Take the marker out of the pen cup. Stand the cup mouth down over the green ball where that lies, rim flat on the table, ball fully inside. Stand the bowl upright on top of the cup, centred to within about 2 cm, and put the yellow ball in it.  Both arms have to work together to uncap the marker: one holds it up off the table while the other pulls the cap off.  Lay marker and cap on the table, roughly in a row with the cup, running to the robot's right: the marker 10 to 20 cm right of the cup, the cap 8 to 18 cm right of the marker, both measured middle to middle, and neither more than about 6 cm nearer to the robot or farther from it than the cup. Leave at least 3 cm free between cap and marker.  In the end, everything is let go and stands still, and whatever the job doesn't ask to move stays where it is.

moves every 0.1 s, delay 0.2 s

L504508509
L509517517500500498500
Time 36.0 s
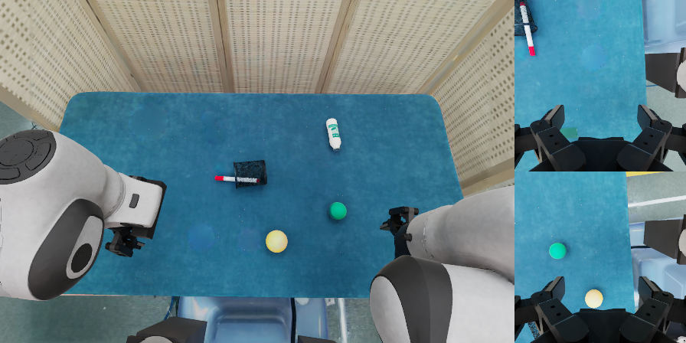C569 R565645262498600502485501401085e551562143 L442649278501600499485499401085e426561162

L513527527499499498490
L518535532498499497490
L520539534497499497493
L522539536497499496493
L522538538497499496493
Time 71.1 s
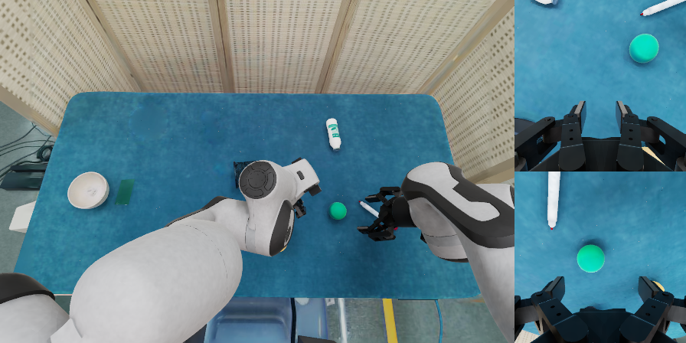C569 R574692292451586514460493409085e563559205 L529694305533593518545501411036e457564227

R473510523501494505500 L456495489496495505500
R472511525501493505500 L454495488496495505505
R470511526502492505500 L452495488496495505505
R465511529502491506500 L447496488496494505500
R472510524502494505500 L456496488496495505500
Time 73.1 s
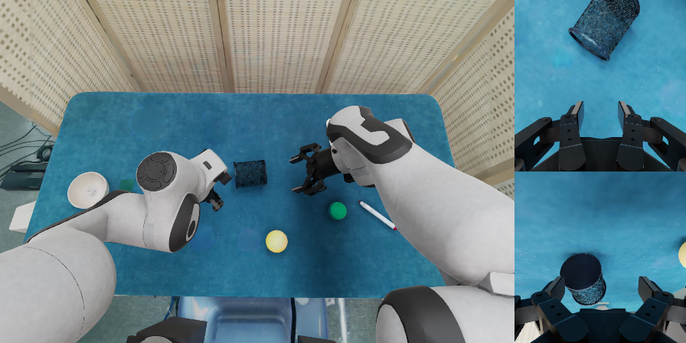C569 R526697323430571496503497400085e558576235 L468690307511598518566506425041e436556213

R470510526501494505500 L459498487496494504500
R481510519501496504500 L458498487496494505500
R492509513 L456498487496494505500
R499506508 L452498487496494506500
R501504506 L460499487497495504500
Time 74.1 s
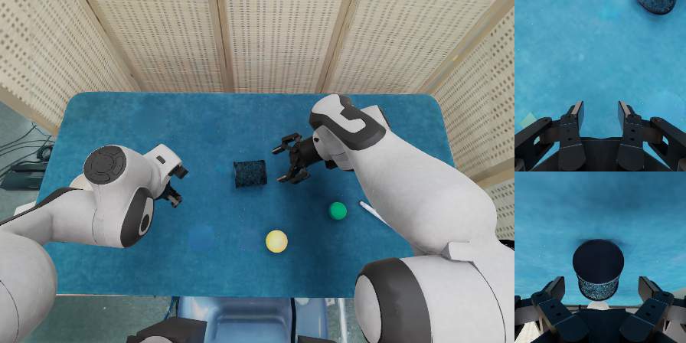C569 R515700332427567491512500401085e556584243 L439689308501599517575511434041e430555209

L458498489496494505500
L452498490496493505500
R499498500 L461498491496494505500
L459498491496494505500
L458498492496494505500
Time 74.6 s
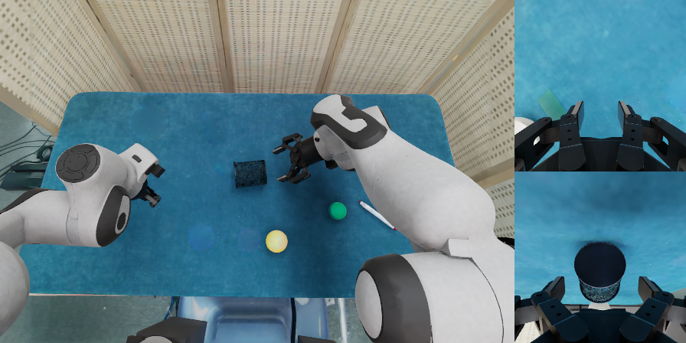C569 R515701332426567491512500401085e557585243 L423688308496599516578513439041e428555208

L452498492496493506500
L460500492496494505500
L458503493496494505500
L457507494495495505500
L454510494495495505500
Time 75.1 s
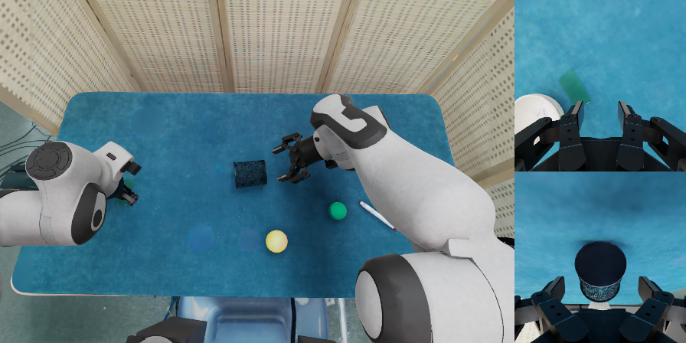C569 R515700332426567491512500401085e557585243 L409686307491598515581516444041e426555208

L461510495495496505500
L465514495495498504500
L470515496495499503500
L473516496496500503500
L476516497497500503500
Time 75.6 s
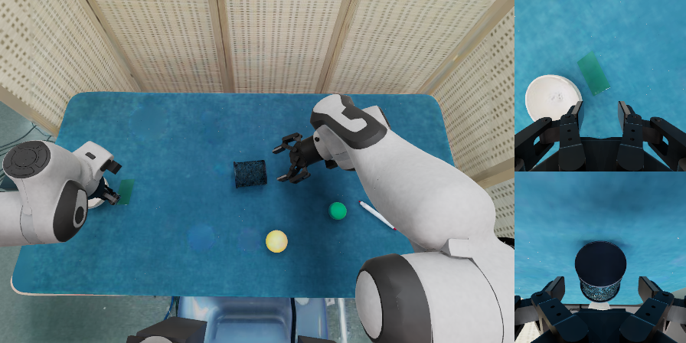C569 R515700332426567491512500401085e557585243 L396688307487598513584517449041e425555210

L479515497497500502500
L483513497497500502500
L485512497
L486511498
L487511498
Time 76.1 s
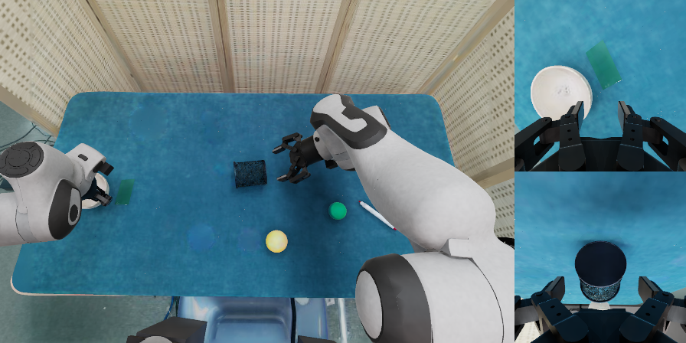C569 R515700332426567491512500401085e557585243 L389691307485598511584518449041e424556215

L487511497
R500500498 L489510497
R500501498 L492508497
L495507497
L496506497
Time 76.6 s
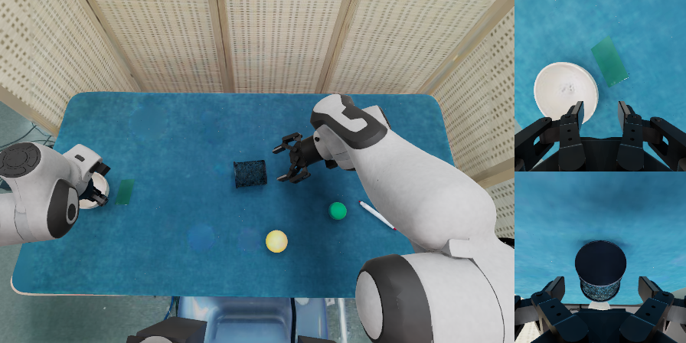C569 R515700332426567491512500401085e557585243 L386692307485598511584519449041e424557217

L497506496
L497506496
L497505497
L498504498
L499502499
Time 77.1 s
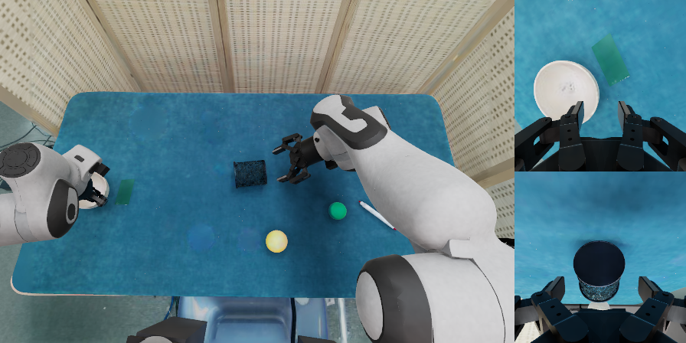C569 R515700332426567491512500401085e557585243 L385693307485598510584518449041e424557218

hold
hold
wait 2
R491509501 L497513504
R482517501500501500500 L492527507
R478521501 L490533509
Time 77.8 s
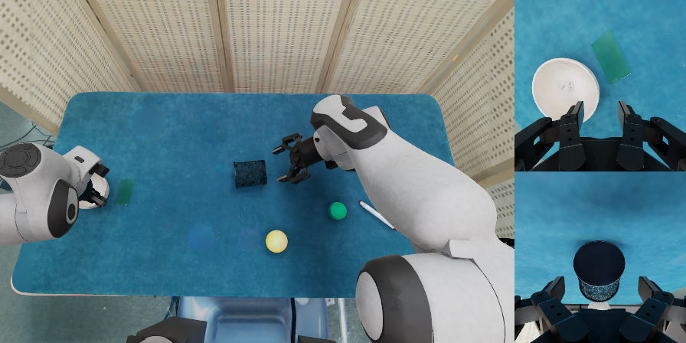C569 R515700332426567491512500401085e557585243 L384694306484598509584518449041e424558220

R470530502 L490540508
R465537503 L491543508
R472532504 L494532507
R475530504 L496521505
R478528506 L497509505
